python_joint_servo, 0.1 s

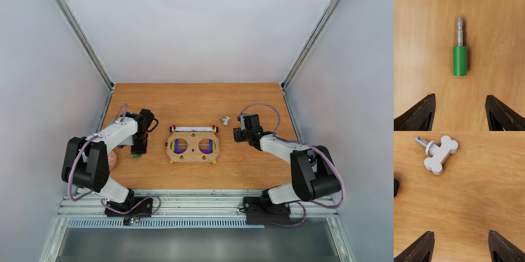R joints 15 86 39 -6 3 4, 352 -219 64, 60 12 -79, 17 -98 -2, 49. L joints -14 92 59 -62 -14 -112, 249 285 75, -3 26 -97, 99 11 0, 47. Camera -107 4 858, 51 0 -86, 0 -100 0
right.servo_j([0.268, 1.494, 0.686, -0.100, 0.045, 0.070])
right.gripper.move(0.049)
left.servo_j([-0.246, 1.607, 1.026, -1.084, -0.247, -1.948])
left.gripper.move(0.047)

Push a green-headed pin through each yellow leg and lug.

right.servo_j([0.101, 1.504, 0.661, -0.001, -0.111, -0.124])
right.gripper.move(0.048)
left.gripper.move(0.048)
